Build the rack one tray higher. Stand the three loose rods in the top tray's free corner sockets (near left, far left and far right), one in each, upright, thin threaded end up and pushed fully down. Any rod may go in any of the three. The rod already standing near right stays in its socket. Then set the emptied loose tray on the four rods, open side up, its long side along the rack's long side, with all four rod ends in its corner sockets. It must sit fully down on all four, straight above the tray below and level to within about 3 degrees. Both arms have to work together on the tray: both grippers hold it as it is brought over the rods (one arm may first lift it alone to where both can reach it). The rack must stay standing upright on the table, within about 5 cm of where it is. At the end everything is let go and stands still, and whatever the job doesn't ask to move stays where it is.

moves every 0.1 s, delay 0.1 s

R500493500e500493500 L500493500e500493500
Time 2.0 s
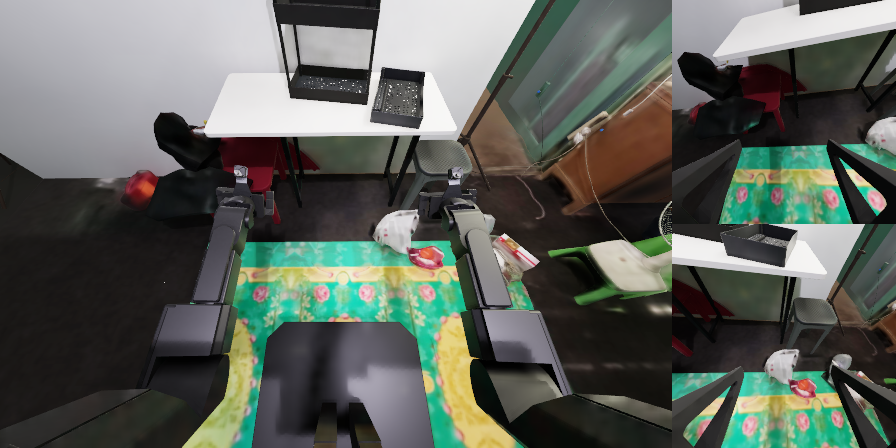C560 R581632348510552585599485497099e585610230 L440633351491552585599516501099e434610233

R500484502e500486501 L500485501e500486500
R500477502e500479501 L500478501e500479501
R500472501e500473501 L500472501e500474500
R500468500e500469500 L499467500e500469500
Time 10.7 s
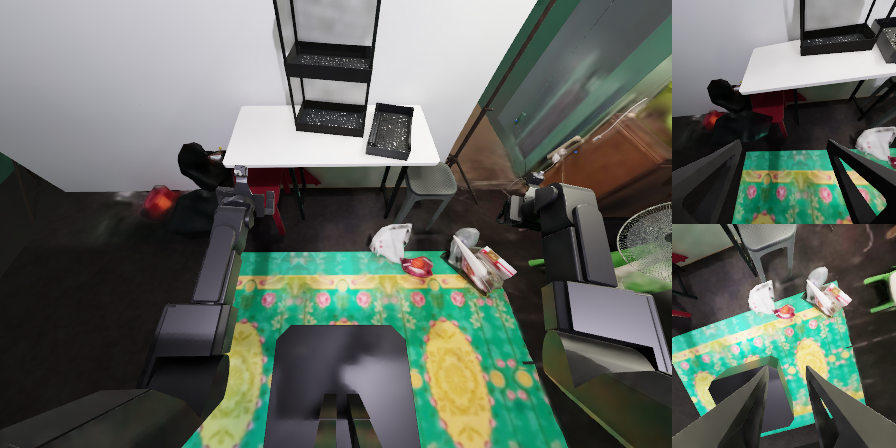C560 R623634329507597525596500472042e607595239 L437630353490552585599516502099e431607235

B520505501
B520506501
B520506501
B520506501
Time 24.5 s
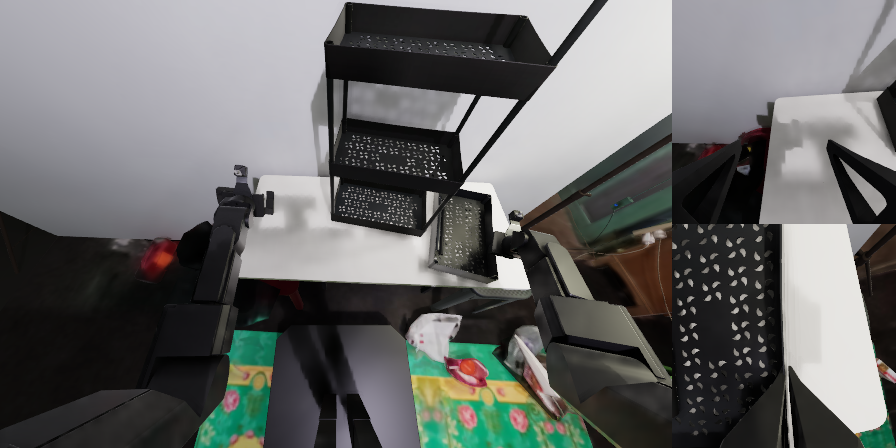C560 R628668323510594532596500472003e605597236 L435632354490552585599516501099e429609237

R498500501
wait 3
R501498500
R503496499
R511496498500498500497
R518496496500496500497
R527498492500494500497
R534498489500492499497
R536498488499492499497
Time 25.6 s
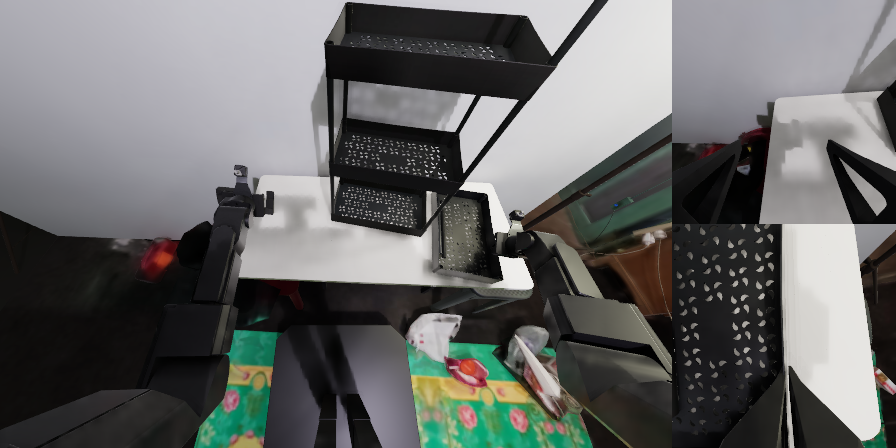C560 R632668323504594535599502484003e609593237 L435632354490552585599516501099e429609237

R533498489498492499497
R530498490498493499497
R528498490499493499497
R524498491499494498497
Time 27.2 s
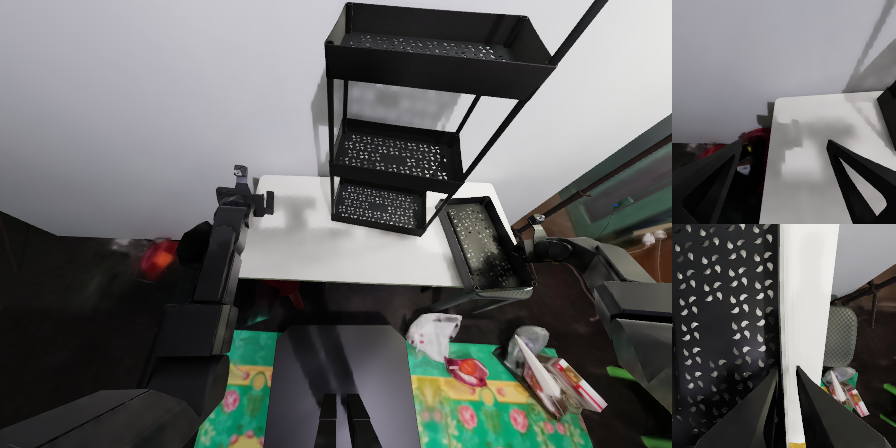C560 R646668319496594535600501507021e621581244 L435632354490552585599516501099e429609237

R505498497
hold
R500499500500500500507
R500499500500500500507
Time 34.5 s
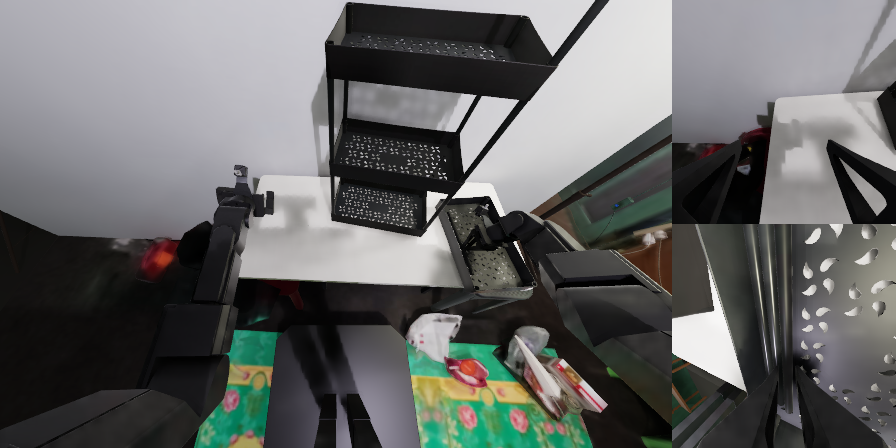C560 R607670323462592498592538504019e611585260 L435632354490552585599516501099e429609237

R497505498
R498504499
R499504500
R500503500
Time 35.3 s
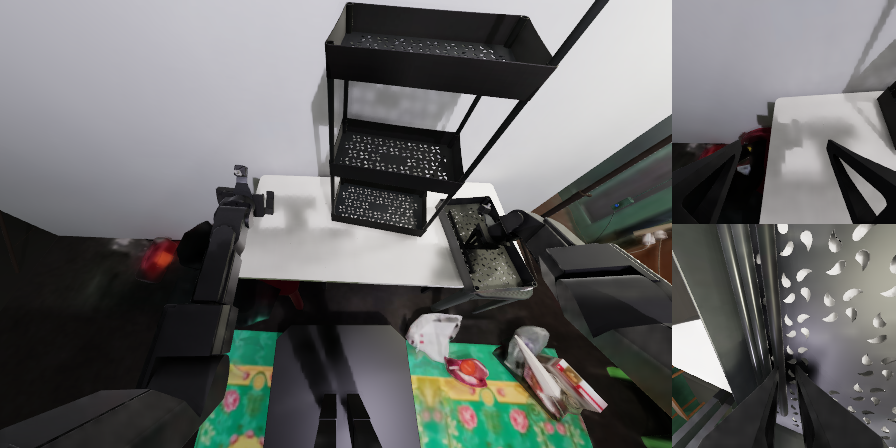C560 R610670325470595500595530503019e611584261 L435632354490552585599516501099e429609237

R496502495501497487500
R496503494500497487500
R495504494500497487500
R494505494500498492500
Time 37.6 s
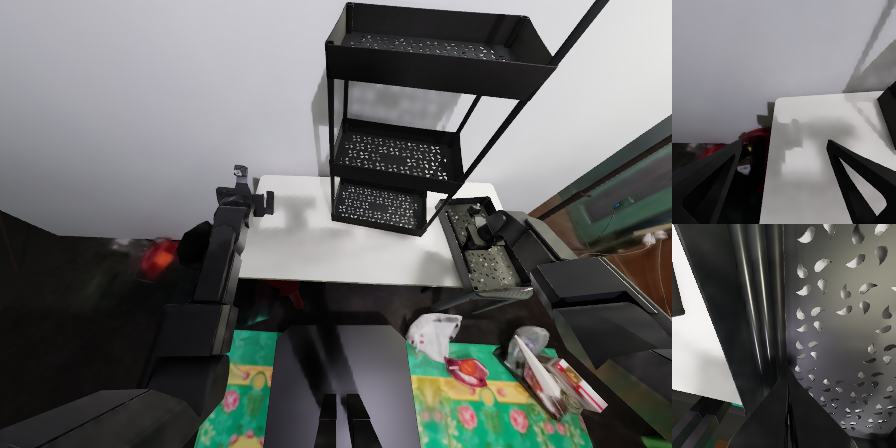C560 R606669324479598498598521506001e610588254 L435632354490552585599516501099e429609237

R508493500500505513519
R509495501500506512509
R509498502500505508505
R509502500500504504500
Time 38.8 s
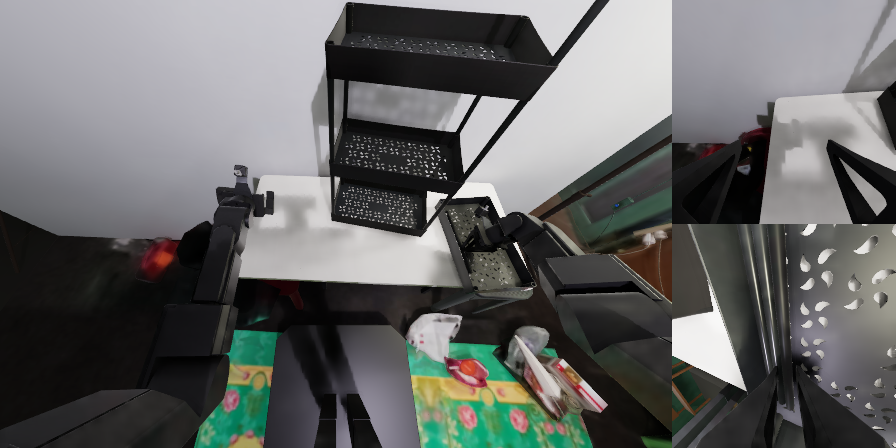C560 R606669322462592499592538501020e611586257 L435632354490552585599516501099e429609237

R503498501
R503498501
R502498500
R501498500
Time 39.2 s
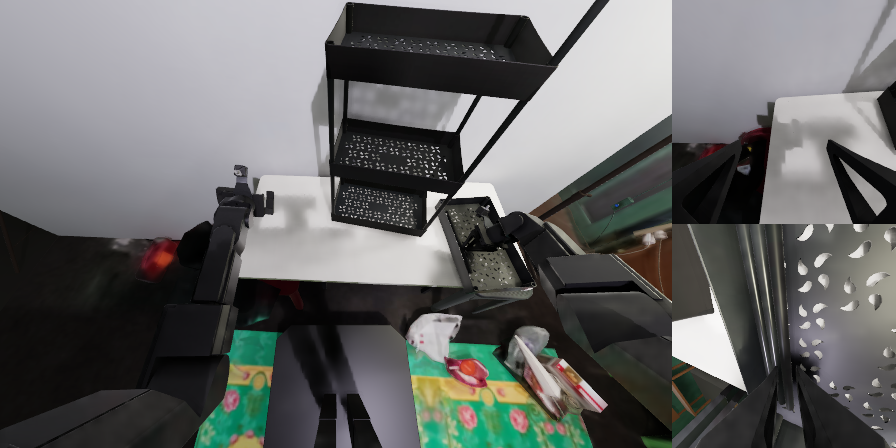C560 R607669323462592499592538500020e611586257 L435632354490552585599516501099e429609237

hold
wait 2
R498500499500497500500
R495501499500495500500
R496503500500496500500
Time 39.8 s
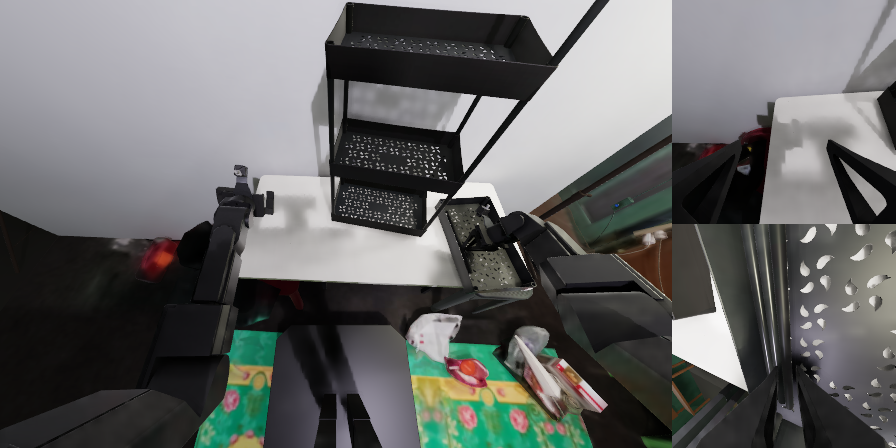C560 R606668323461592499592539503020e611586257 L435632354490552585599516501099e429609237

R497505500
R497507497
R497507496
R497506497
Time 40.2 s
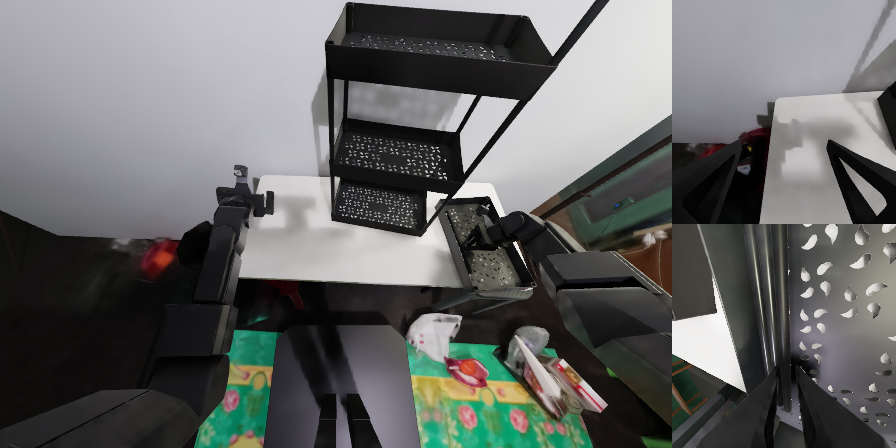C560 R607669323461592500592539504020e611585259 L435632354490552585599516501099e429609237

R498506498
R497505499
R497505497
R495504497
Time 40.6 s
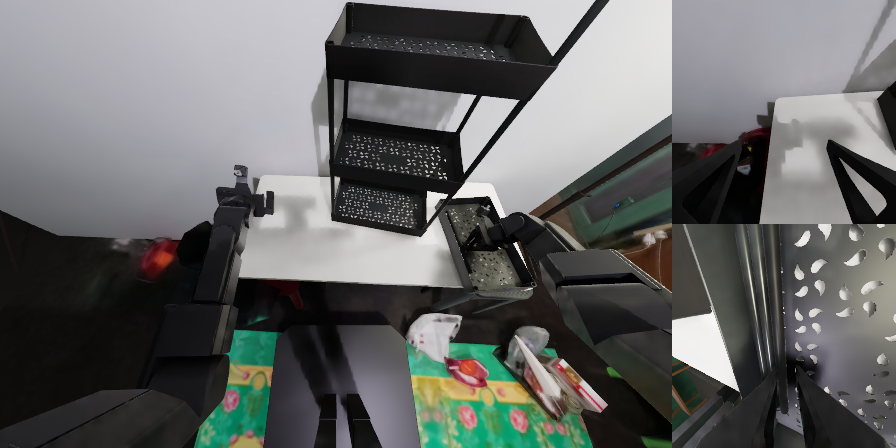C560 R608670323461592500592539504020e611585260 L435632354490552585599516501099e429609237

R495503498
R495503498
R495503498
R495502499
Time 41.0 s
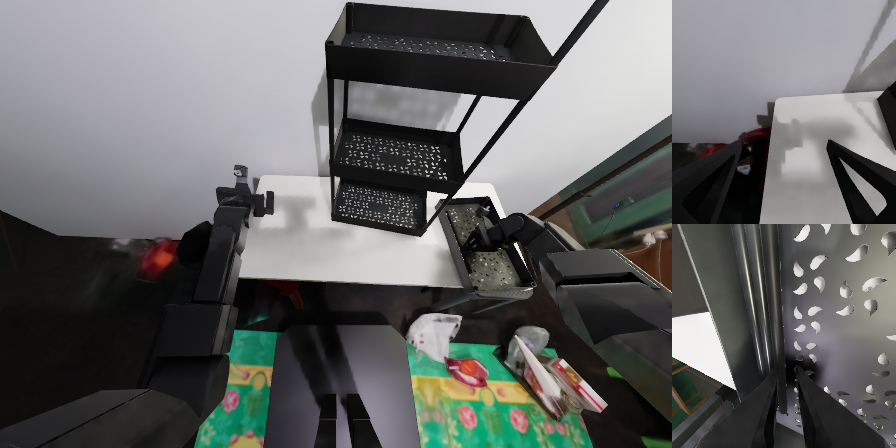C560 R608671323462592499592538504020e611584260 L435632354490552585599516501099e429609237

R495502499
R496502499
R496502499
R497501499
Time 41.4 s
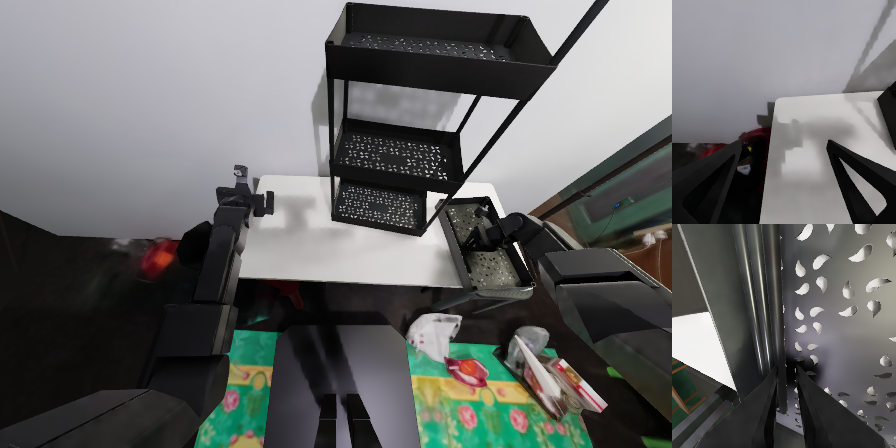C560 R608671323462592499592538505020e610585261 L435632354490552585599516501099e429609237

R497501498
R498501498
R497500500
R497496501
R497493501
R496492501
R499492501
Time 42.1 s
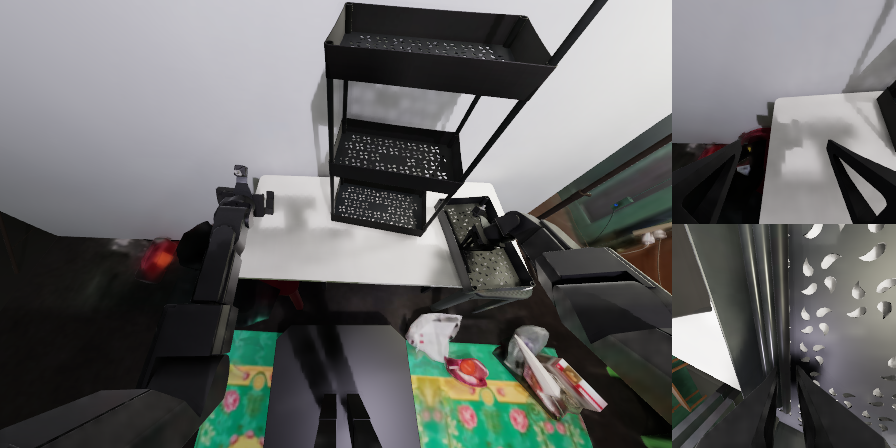C560 R605670323462592497592538505020e610585260 L435632354490552585599516501099e429609237

R501494502
R502494504
R503494503
R503494503
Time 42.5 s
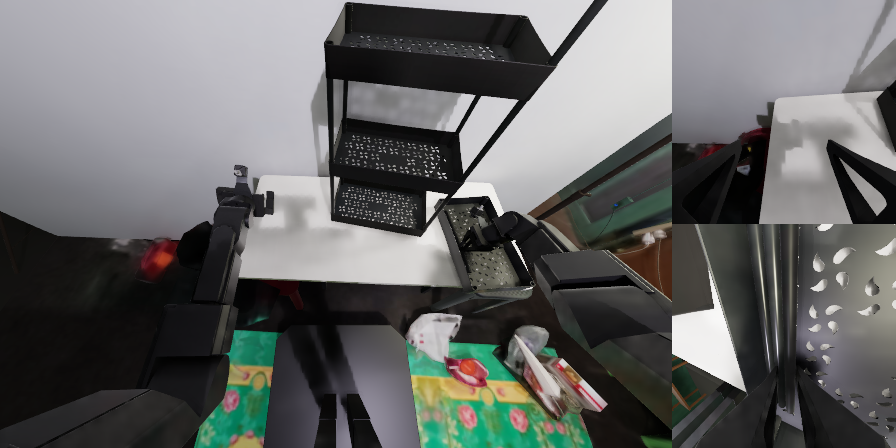C560 R604670323462593497592538506020e610586259 L435632354490552585599516501099e429609237

R504494503
R504495502
R504495502
R504496501
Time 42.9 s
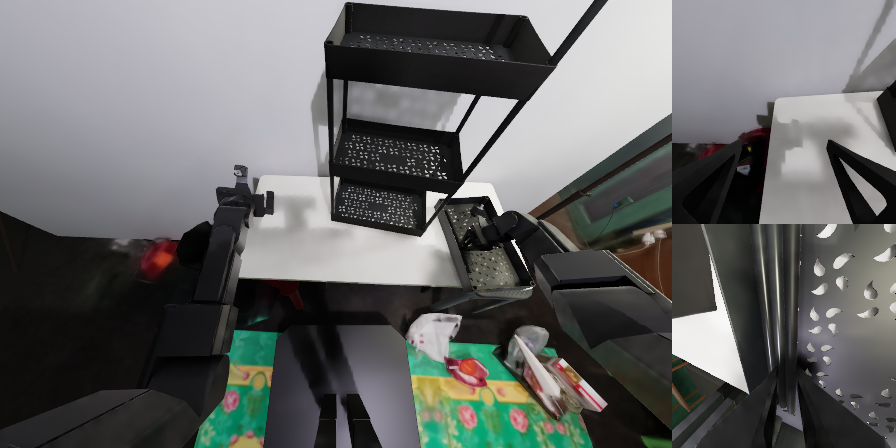C560 R604670323462592498592538506020e610586259 L435632354490552585599516501099e429609237

R504496500
R503497500
R502498500
R502498500
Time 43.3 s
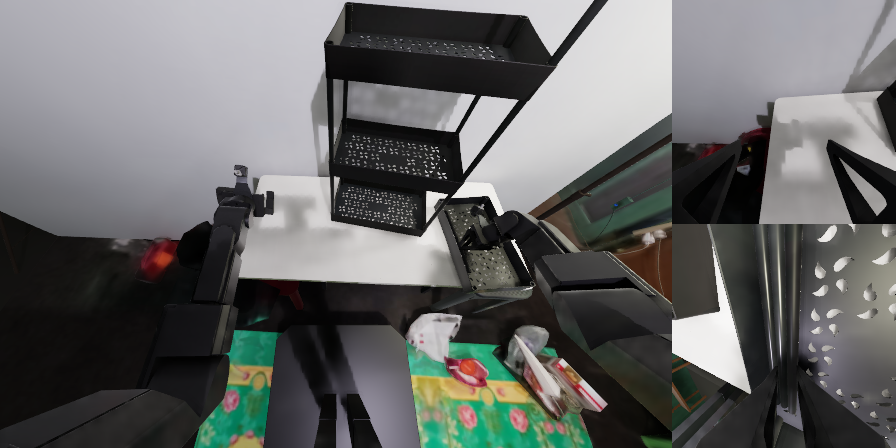C560 R604669324461592498592539505020e610586258 L435632354490552585599516501099e429609237

R502499500
R502499500
R502499500
R502499500
R502498501
R501498500
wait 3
R500500500499501499500
R500501499
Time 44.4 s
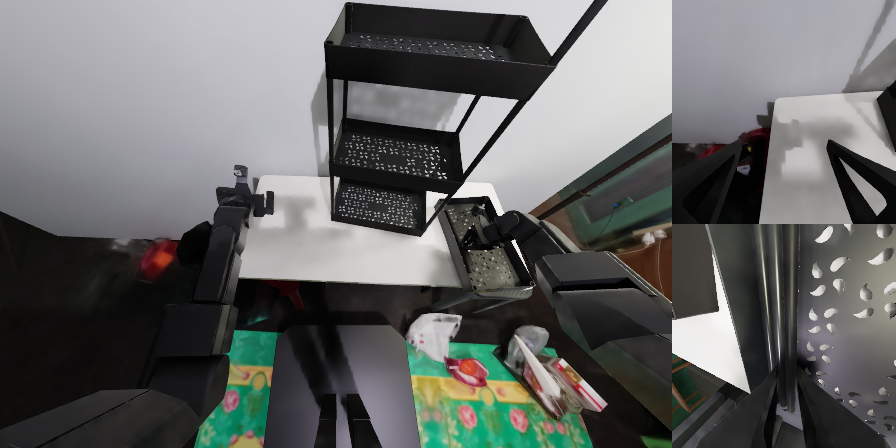C560 R605669323462592498592538504020e610586258 L435632354490552585599516501099e429609237

R499502499
R499503499
R499504498
R500506497
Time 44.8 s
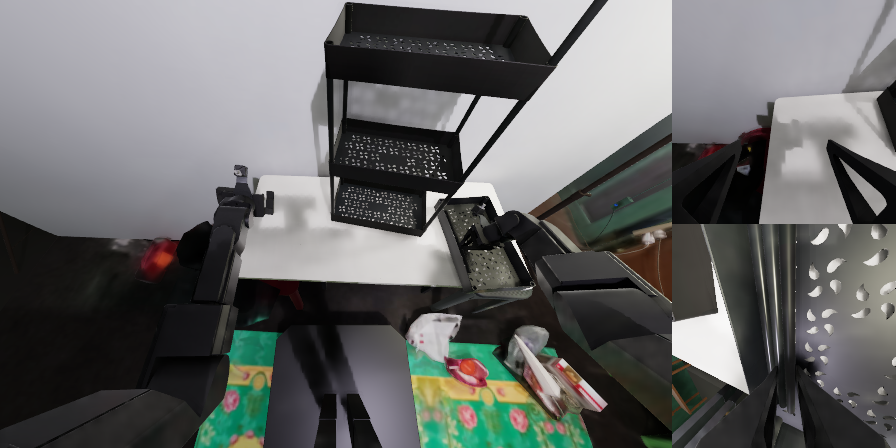C560 R605670324462592499592538504020e610586258 L435632354490552585599516501099e429609237

R499506497
R500505498
R499503500
R499503499
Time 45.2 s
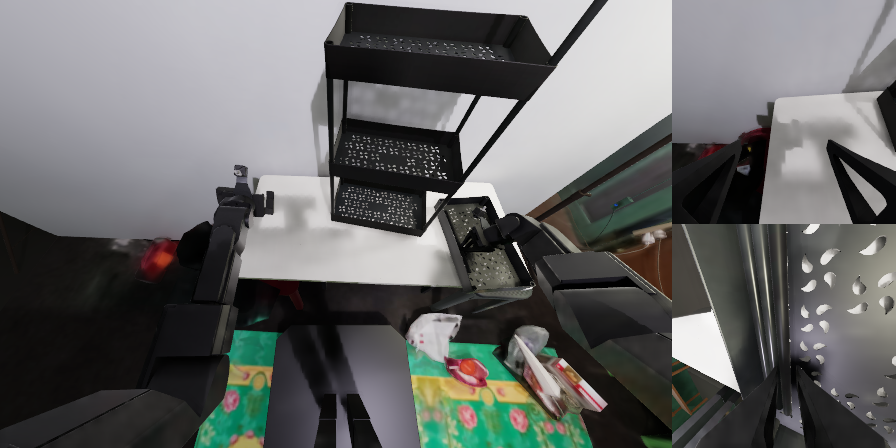C560 R606671323462592499592538503020e610586259 L435632354490552585599516501099e429609237

R498503498
R499503498
R498503499
R498502499
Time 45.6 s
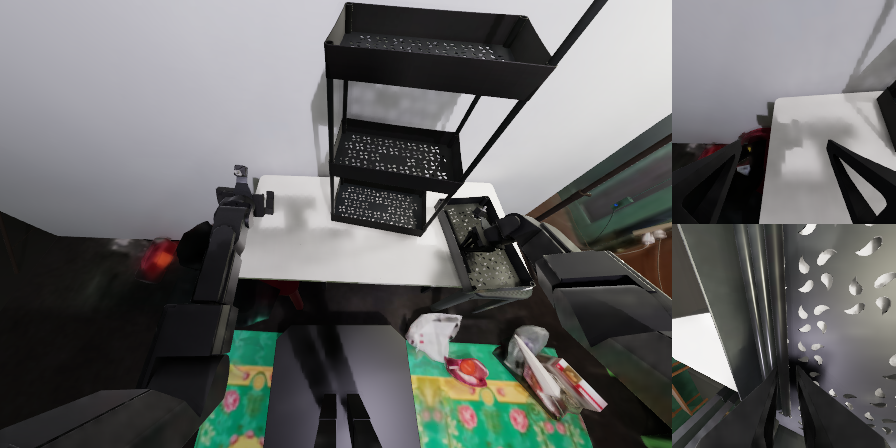C560 R606671323462592499592538503020e610586259 L435632354490552585599516501099e429609237

R498502498
R498502498
R498502498
R498502498
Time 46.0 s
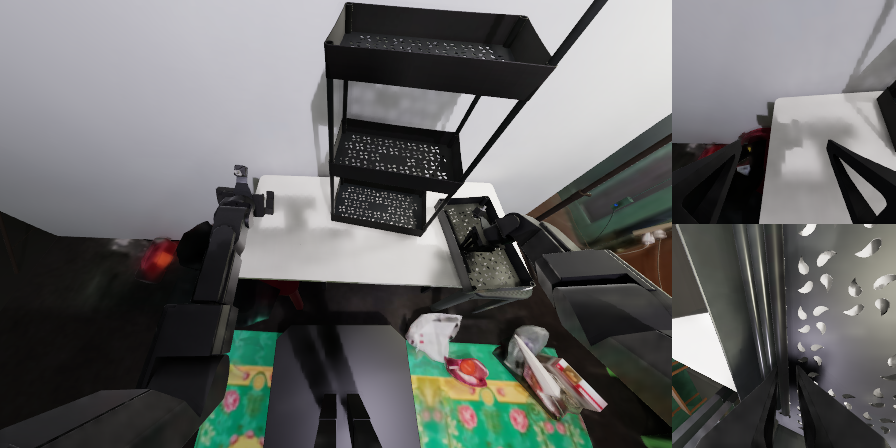C560 R606671323462593499593538504020e610585260 L435632354490552585599516501099e429609237

R498502498
R498501498
R498501498
R498501499
R498500500
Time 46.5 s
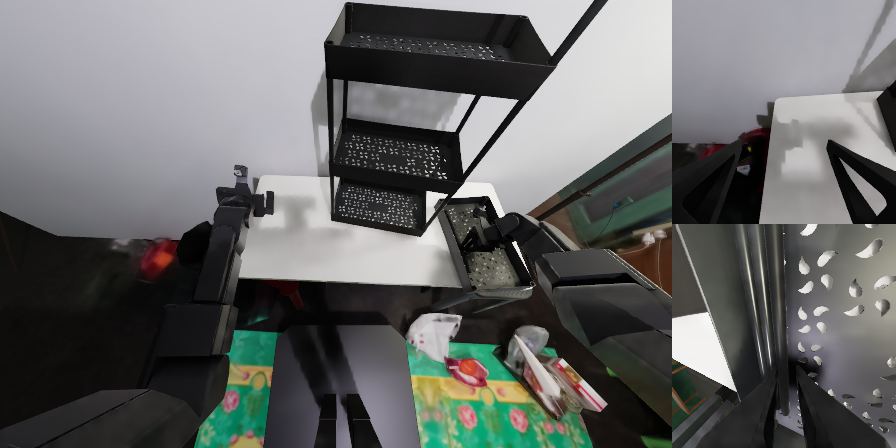C560 R606671323463593498593538504020e610585260 L435632354490552585599516501099e429609237

hold
hold
hold
hold
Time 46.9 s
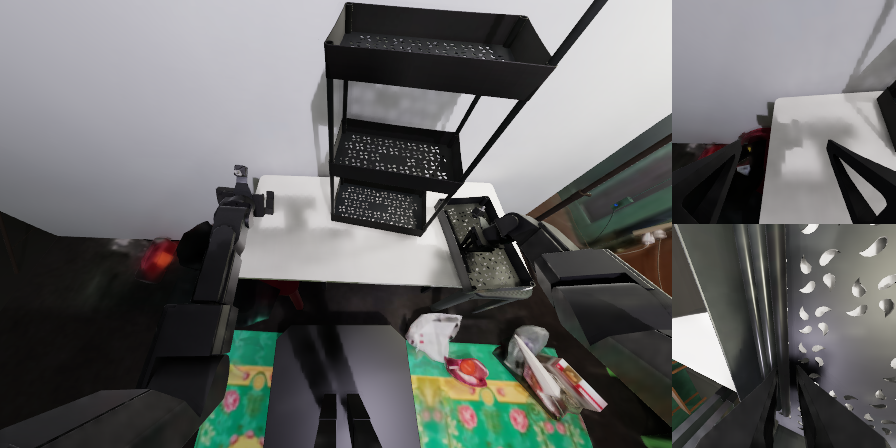C560 R606671323463593498593538504020e610585260 L435632354490552585599516501099e429609237

R499500501
R500501501501500498500
R500503499500500495500
R499501500501500493500
R499501498501499491500
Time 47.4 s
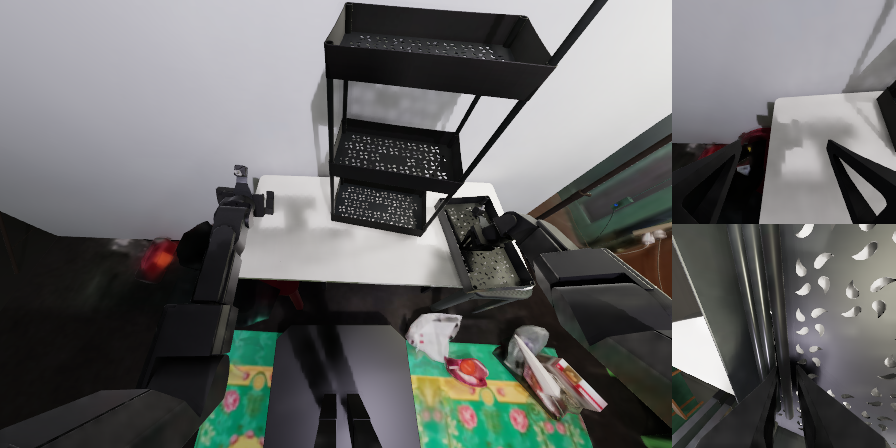C560 R607672324468595499595532503020e609586259 L435632354490552585599516501099e429609237

R499501498501498490500
R500501497501498489500
R501501497501499488500
R501501497501499490500
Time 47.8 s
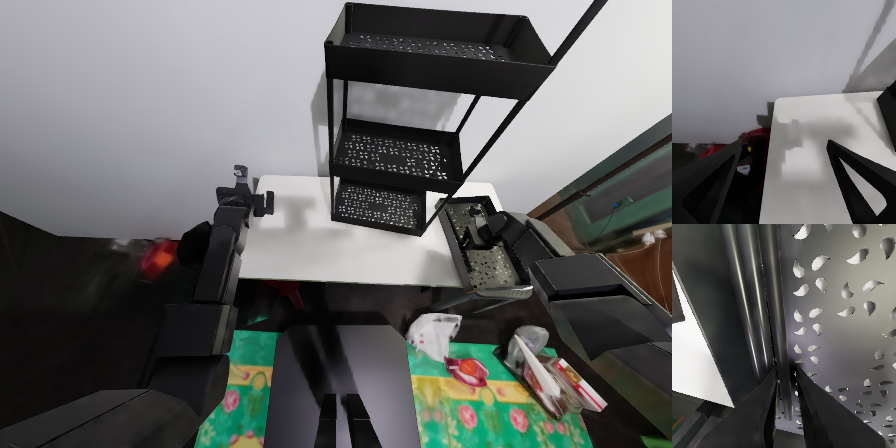C560 R607672325485599499599515503020e609588256 L435632354490552585599516501099e429609237

R501501496501499493500
R502501496500499496500
R501501496
R501501496500499500479
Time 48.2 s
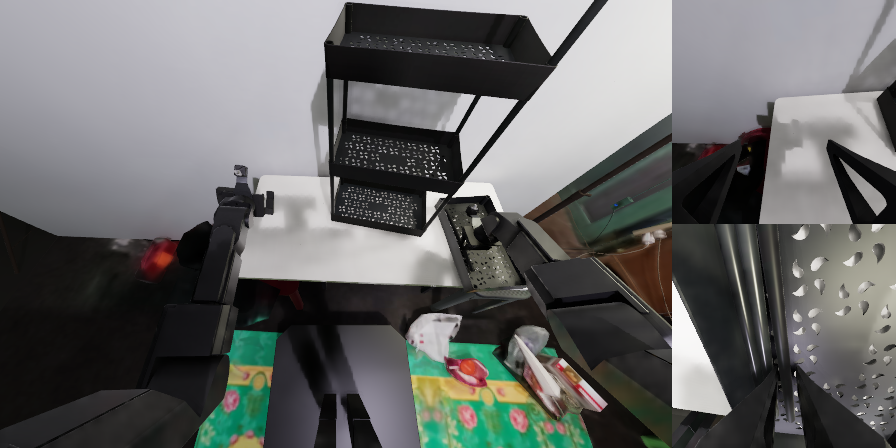C560 R607672325491600500599509504020e608589254 L435632354490552585599516501099e429609237

R501501496500499500479
R502500496499500500489
R502500496499500500489
R502500497500500500489
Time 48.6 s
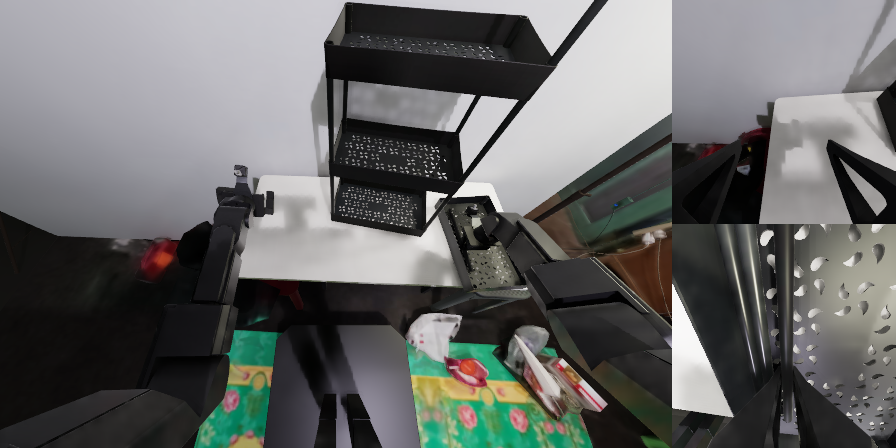C560 R607673324491600501599509504012e608589254 L435632354490552585599516501099e429609237

R502500497
R501501497
R501501498
R501500497
R501500497
R501500498
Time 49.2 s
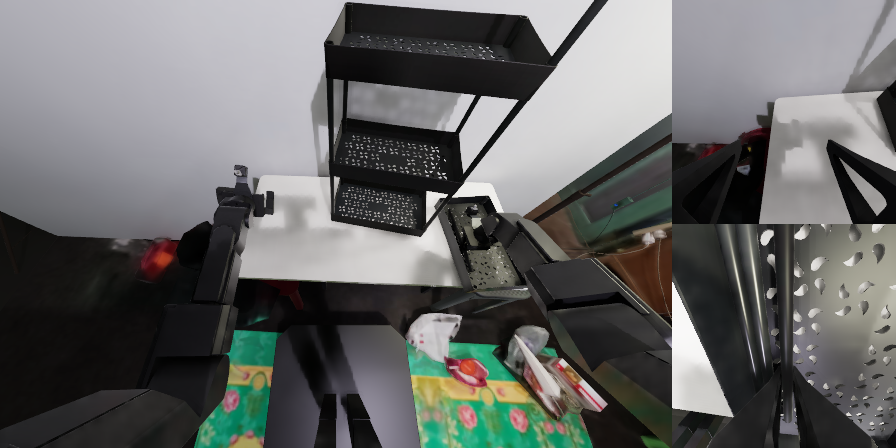C560 R607673324491600501599509504012e609590253 L435632354490552585599516501099e429609237

R501500498
R501500498
R501495498
R501489498
R500473501
R501457507
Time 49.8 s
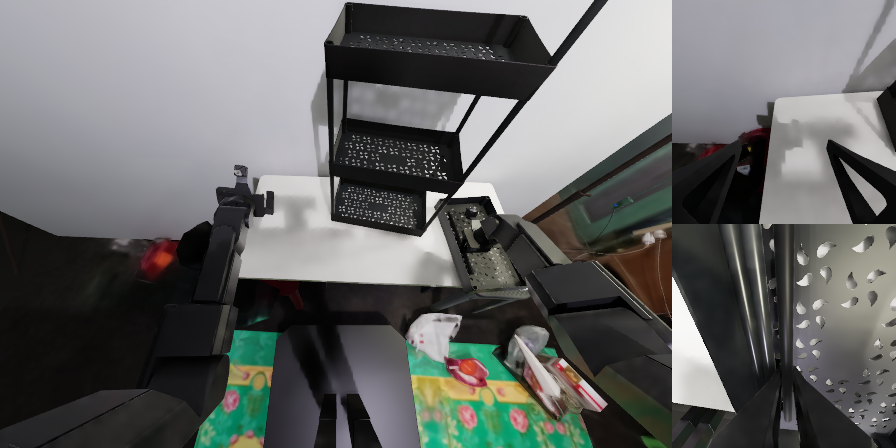C560 R606672319490599495599510504011e610590251 L435632354490552585599516501099e429609237

R503439516506500500490
R503428521507500500490
R503420530514498500490
R502417537520496500490e526474496
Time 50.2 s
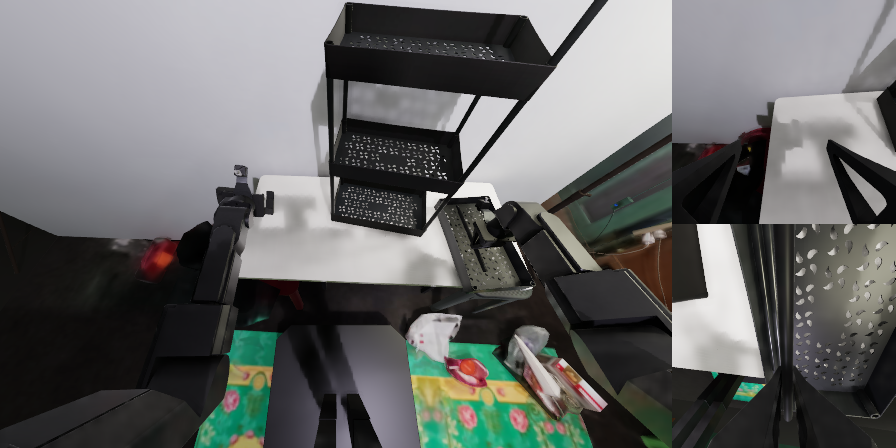C560 R606651322490599498599510505011e615586245 L435632354490552585599516501099e429609237

R502417543524496500490e527471500
R505419545526493497490
R497421550529493501490
R496420552531494502490
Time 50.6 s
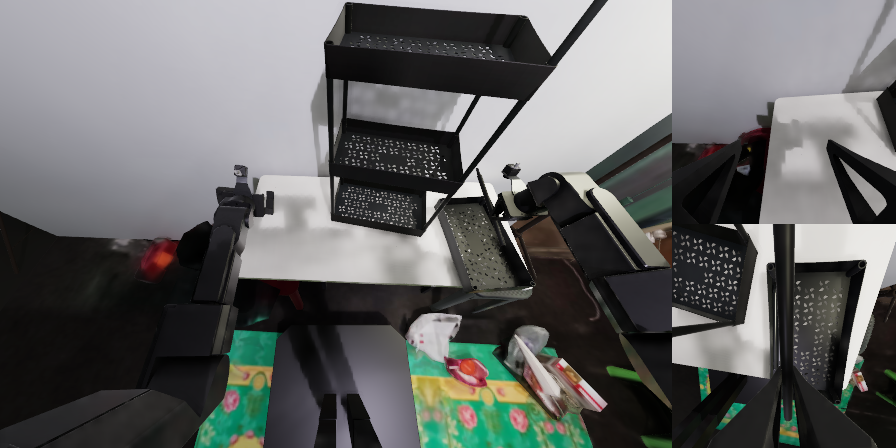C560 R607626335488596527599508514011e623579244 L435632354490552585599516501099e429609237

R501418549529495500490e512480511
R505415546528495499490e513478513
R505414543527495497490
R500418540526496499490
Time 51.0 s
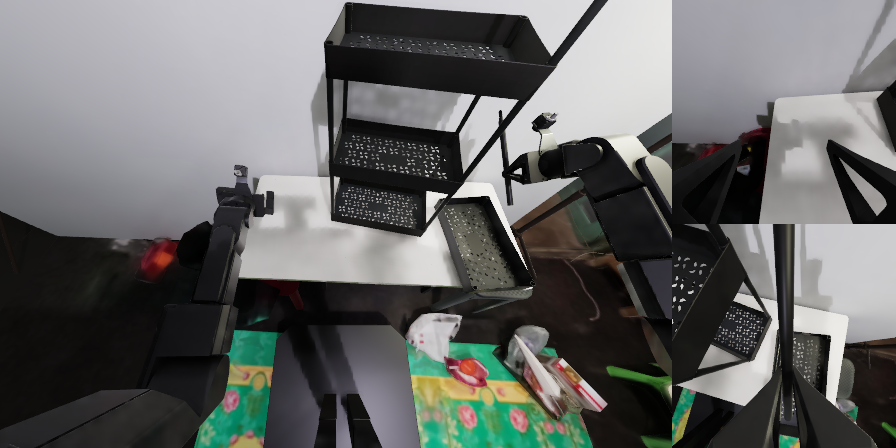C560 R608600352485581557597501523011e626574248 L435632354490552585599516501099e429609237

R500415538526496499490
R503412536526496498490
R501410533526496497490
R502411530525497498490
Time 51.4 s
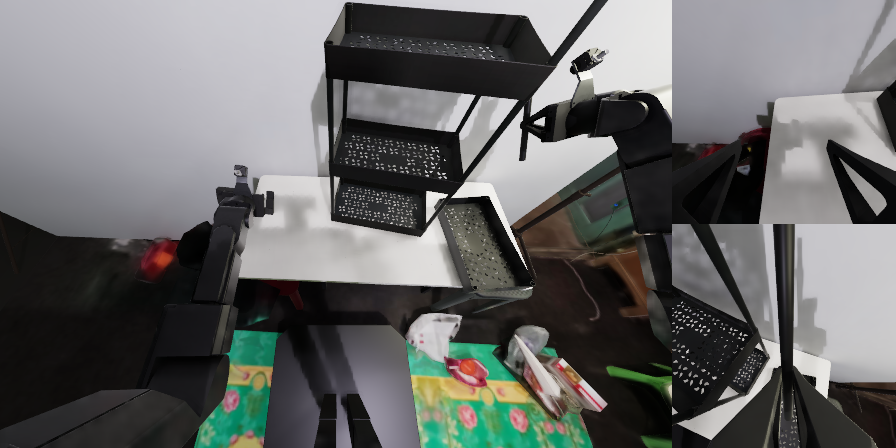C560 R605573365481559578595491530011e626569254 L435632354490552585599516501099e429609237

R497412527524497499490
R493413525523497500490
R482416521522495501490
R472419518521494502490
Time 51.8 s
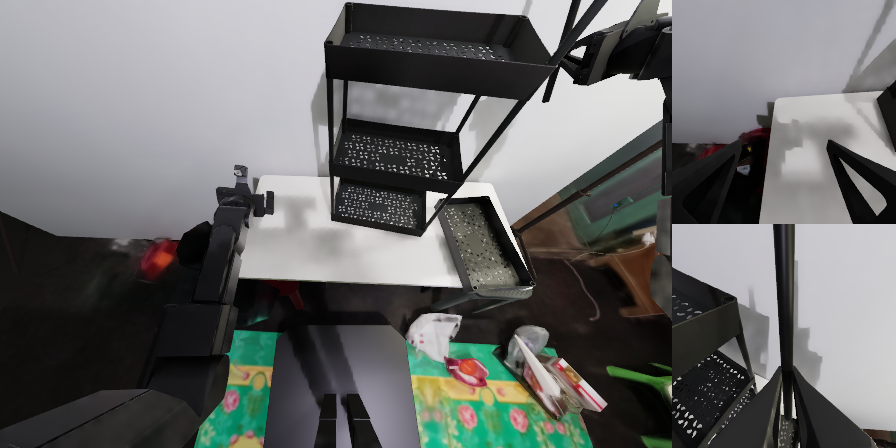C560 R602544375476534591593481531011e625565264 L435632354490552585599516501099e429609237

R465427512519493503490
R460433507517493503490
R460444504515493502490
R460448501515493502490
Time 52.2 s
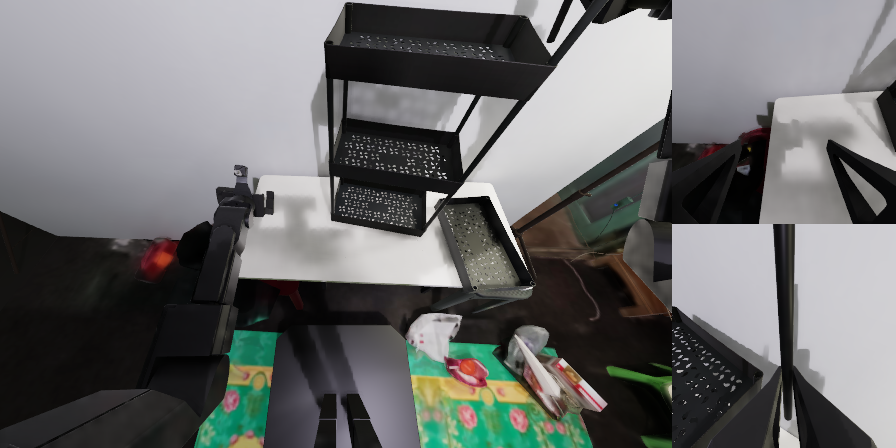C560 R588523379467514593591478535011e620563273 L435632354490552585599516501099e429609237

R470462500512495501490
R474472499510496501490
R484483498507497500490
R489489497506498500490
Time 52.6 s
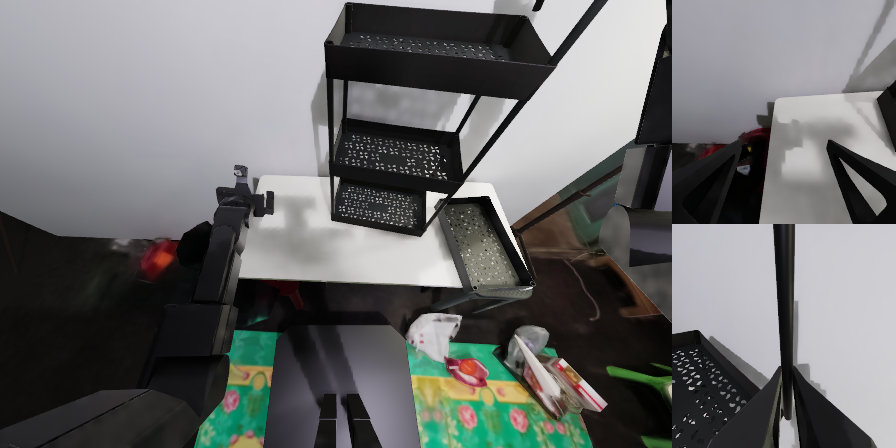C560 R579517380462504592589476538011e616564278 L435632354490552585599516501099e429609237

R496490497504500500490e495503502
R497490497
R497486497503499501490
R502483496504500500490
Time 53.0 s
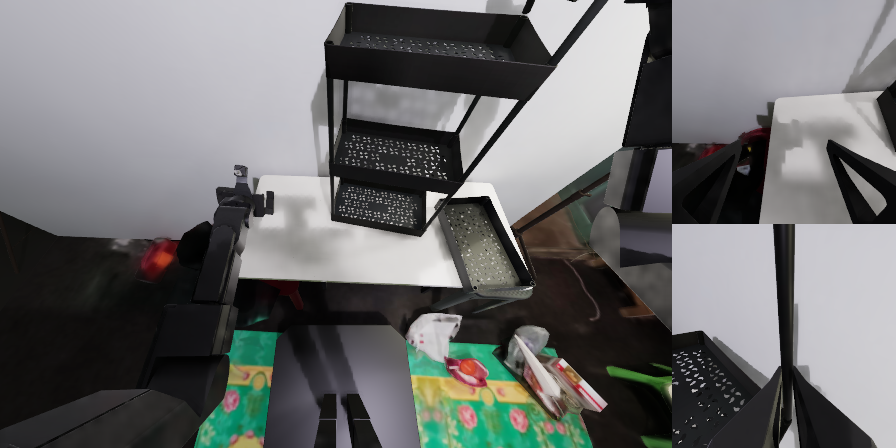C560 R577518381461504592589475539011e615565279 L435632354490552585599516501099e429609237

R503483496504501500490
R504483497504501501490
R501486497503500500490
R500491498
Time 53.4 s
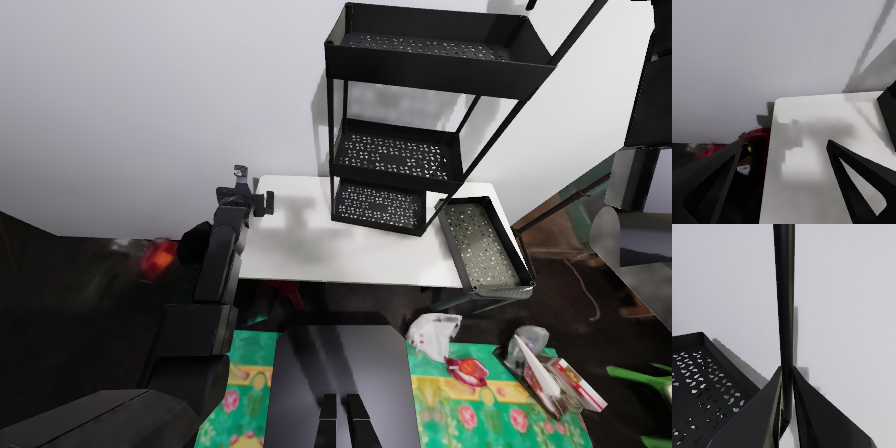C560 R578517380461503592589475538011e615565279 L435632354490552585599516501099e429609237

R500492499
R500494499
R500497500
R500498500
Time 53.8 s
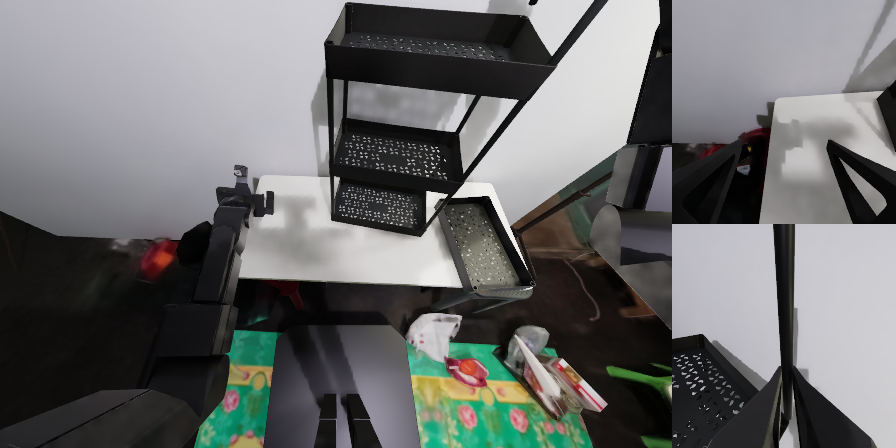C560 R578515380461502592589475538011e615564279 L435632354490552585599516501099e429609237

R500498500
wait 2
R500502500
R501505500
R501507500
R501508501
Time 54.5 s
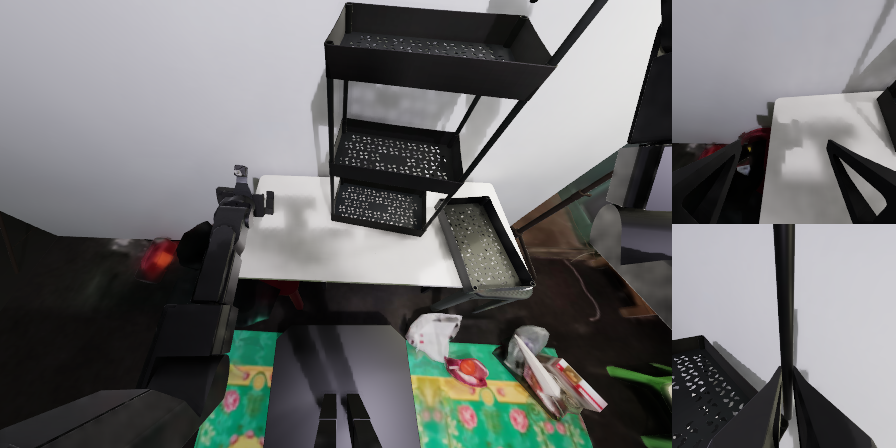C560 R578515380461501592589474538011e615564279 L435632354490552585599516501099e429609237

R501512501
R501513501
R502512501
R501511500
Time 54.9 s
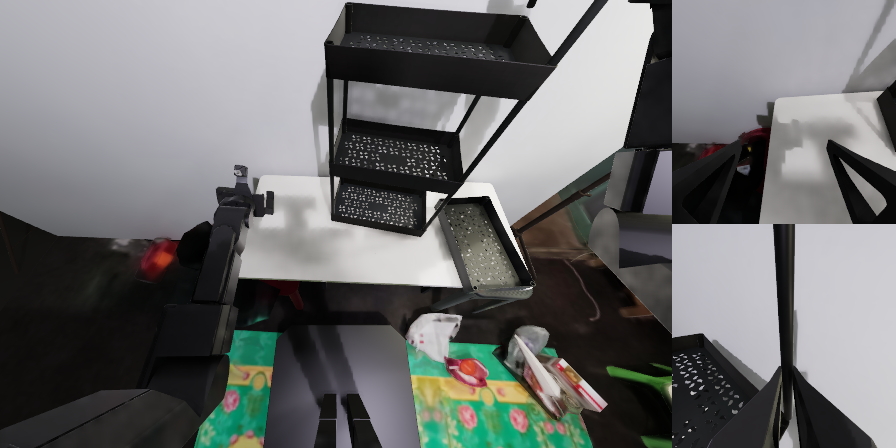C560 R578517380461500592589474538011e615565278 L435632354490552585599516501099e429609237

R502509500
R501507500
R501504500
R501503500
